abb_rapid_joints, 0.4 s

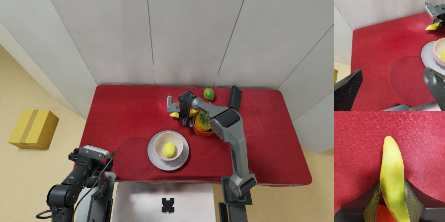R joints 34 128 -88 -9 47 -52, 392 -78 37, 17 2 -99, 99 1 17, 36. L joints 3 0 -27 -9 68 15, 100 271 256, 80 -12 -58, -21 -97 -10, 100. Camera -118 -4 962, 50 2 -87, 3 -100 0
T_ROB_R: MoveAbsJ [33.9,127.8,-87.9,-9.2,46.6,-52.3], vmax, fine, tool0;
T_ROB_R: g_MoveTo 36.0;
T_ROB_L: MoveAbsJ [3.0,0.1,-27.1,-9.2,67.5,14.7], vmax, fine, tool0;
T_ROB_L: g_MoveTo 99.7;

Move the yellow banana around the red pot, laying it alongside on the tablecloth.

T_ROB_R: MoveAbsJ [34.0,130.1,-86.5,-10.4,43.2,-51.2], vmax, fine, tool0;
T_ROB_R: g_MoveTo 0.0;
T_ROB_L: g_MoveTo 99.8;
